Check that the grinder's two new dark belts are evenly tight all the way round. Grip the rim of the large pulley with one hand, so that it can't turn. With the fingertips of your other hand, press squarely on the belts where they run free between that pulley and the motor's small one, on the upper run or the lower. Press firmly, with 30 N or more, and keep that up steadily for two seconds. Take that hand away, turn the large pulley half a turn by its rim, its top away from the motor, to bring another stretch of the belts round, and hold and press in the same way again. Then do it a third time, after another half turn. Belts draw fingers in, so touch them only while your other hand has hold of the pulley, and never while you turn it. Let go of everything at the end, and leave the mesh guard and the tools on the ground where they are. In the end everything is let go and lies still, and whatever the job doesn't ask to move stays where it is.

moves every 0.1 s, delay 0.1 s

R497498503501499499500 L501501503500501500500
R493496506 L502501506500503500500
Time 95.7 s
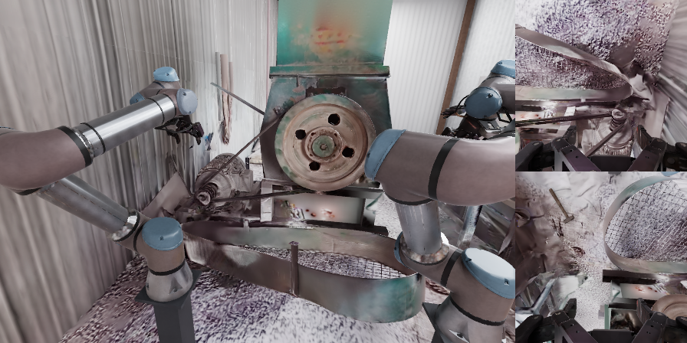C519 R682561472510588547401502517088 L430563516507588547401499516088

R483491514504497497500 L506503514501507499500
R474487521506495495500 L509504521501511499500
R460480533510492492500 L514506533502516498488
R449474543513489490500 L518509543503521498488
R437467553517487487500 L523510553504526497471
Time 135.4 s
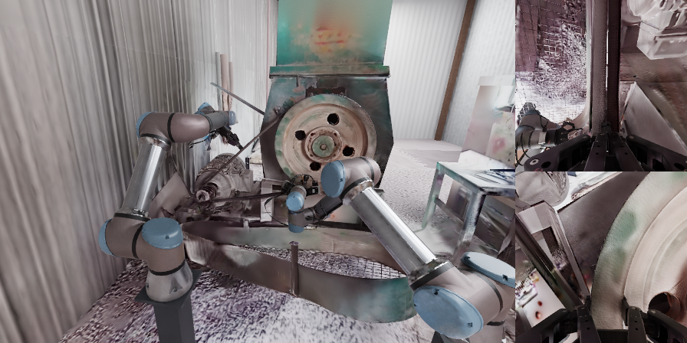C519 R568630575530508595538408496043 L480591612568573495517491598000

L504507498
L504507498
L504507498
L504507498
L504507498
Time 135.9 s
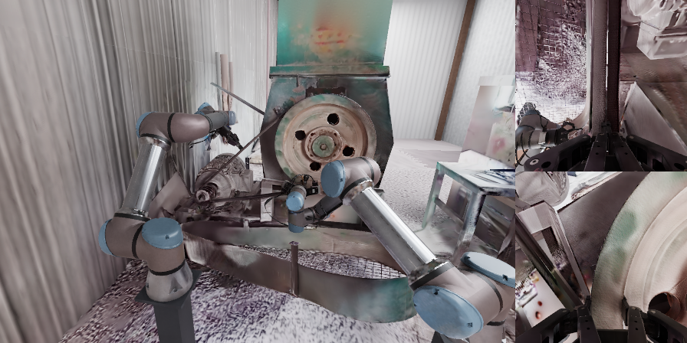C519 R568630575530508595538408496043 L480591612568573495517491598000

L504507498
L504507498
L500503498
L496499497
L486490488
L477482480
L467474464
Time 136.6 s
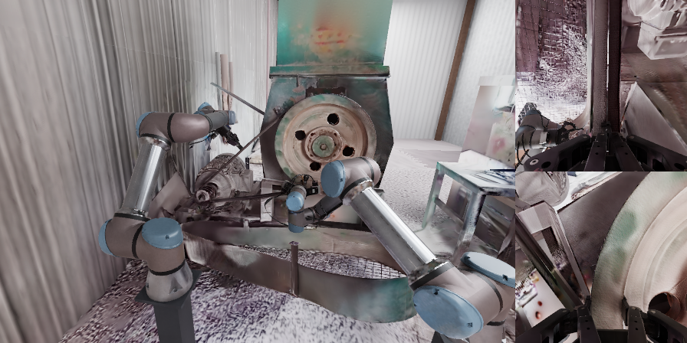C519 R568630575530508595538408496043 L479591611568573494517492598000

L459466453
R498501500499500500540 L458466442
R498501500499500500540 L458468435
R498501497499500500540 L462473437
R497501493499499500540 L467477441
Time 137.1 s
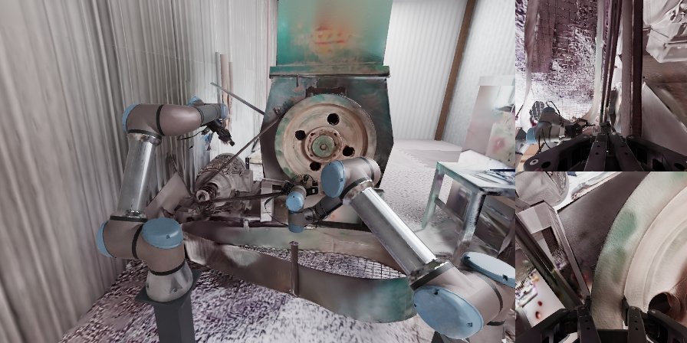C519 R568630575530508595538408496045 L468582597568573493517493598000

R496500483498499501540 L475483453
R495497474498499501524 L481487464
R494495461496498502508 L488492477
R494494450495498502505 L492495486
R496492442494497502500 L495497492
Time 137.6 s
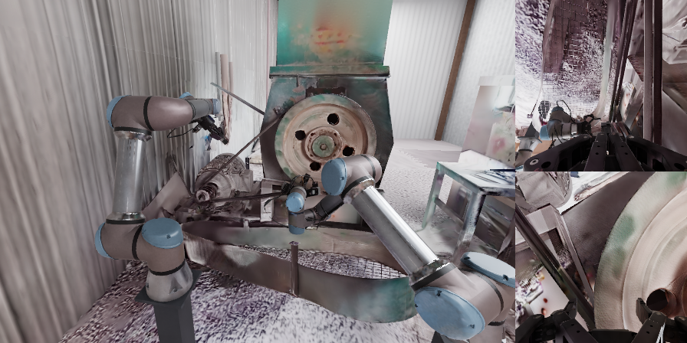C519 R567630570529511595539408499087 L461577584568573494517493598000

R498491437494497502500 L497499496
R501490441494497502500 L498499498
R504490446495498502500
R504491458496498502500
R504493468497499501500
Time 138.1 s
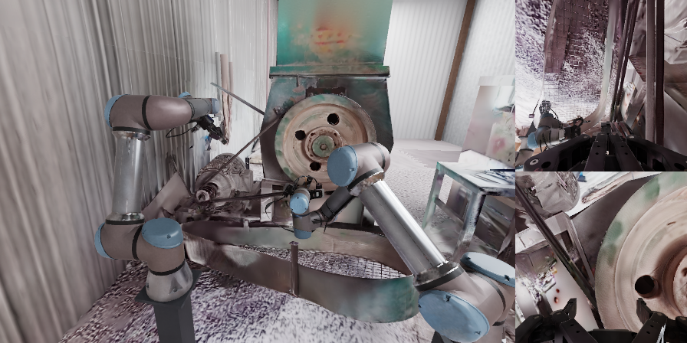C519 R567628553526517595540409505087 L460576582568573494517493598000

R503495479
R502496487
R501497493
R501498496
R500499498
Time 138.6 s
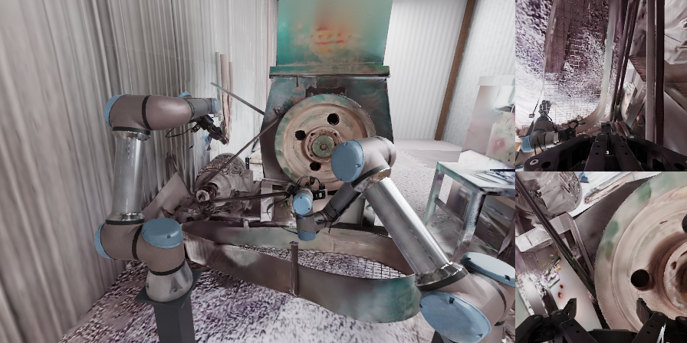C519 R568627547525519595541409507087 L460576582568573494517493598000

hold
hold
hold
hold
hold
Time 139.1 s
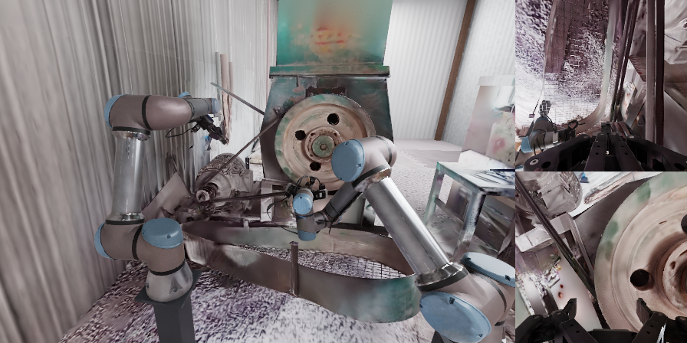C519 R568626546525519595541409507087 L460576582568573494517493598000

hold
hold
hold
hold
hold
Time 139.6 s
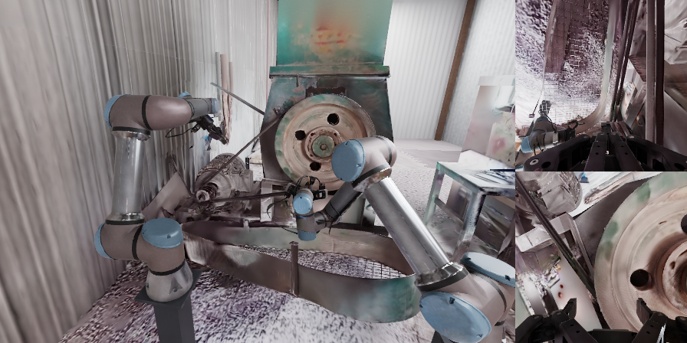C519 R568626546525519595541409507087 L460576582568573494517493598000

hold
hold
hold
hold
hold
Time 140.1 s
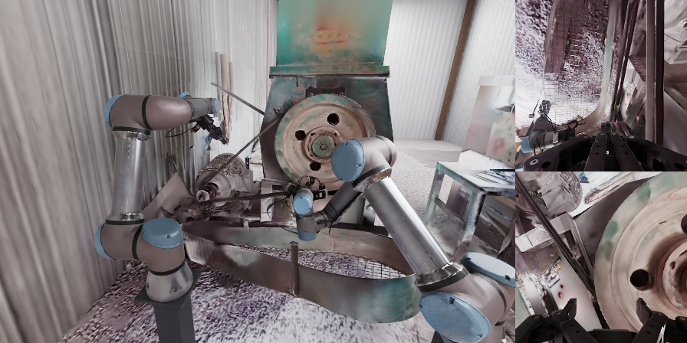C519 R568626546525519595541409507087 L460576582568573494517493598000

done
